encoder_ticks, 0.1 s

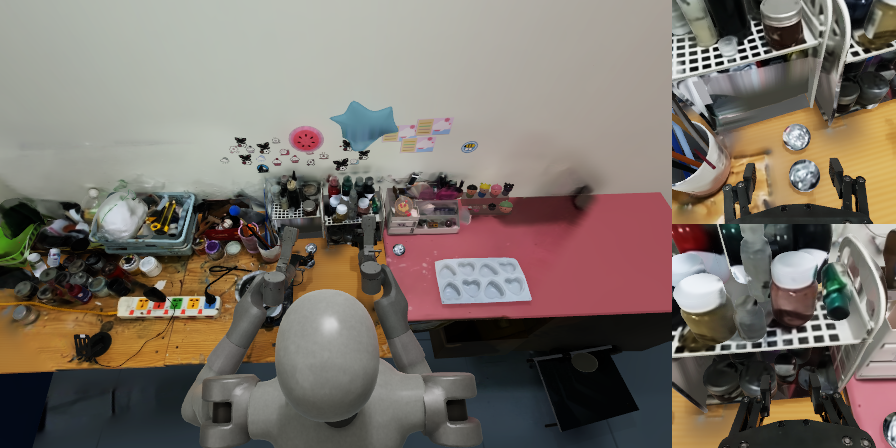R joints 14 1 -22 -101 23 46 -32, 579 -85 136, 89 4 -45, 4 -100 0, 35. L joints -15 28 28 -116 -60 54 42, 509 139 129, 79 -16 -59, -20 -98 0, 70. Camera -87 -15 1191, 56 2 -83, 0 -100 -3
2205,2064,1794,900,2306,2577,1685,35,1877,2369,2366,725,1367,2658,2521,70

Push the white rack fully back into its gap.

2254,2048,1764,936,2333,2562,1650,40,1877,2369,2366,725,1367,2658,2521,70
